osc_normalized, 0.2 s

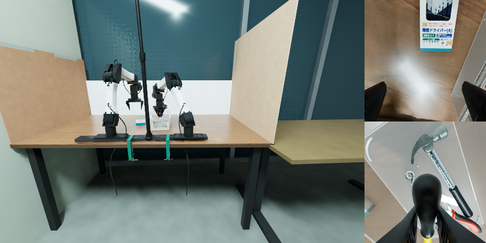R 364 -17 83, 3 2 -100, -37 -93 -3, 23. L 330 180 151, 6 1 -100, 24 -97 0, 91. Camera -893 -193 369, 97 -2 -26, -2 -100 0

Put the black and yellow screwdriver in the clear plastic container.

[0.004, 0.004, -0.048, 0.004, -0.003, 0.024, 1.00, 0.000, 0.000, 0.000, 0.000, 0.000, 0.000, -1.00]
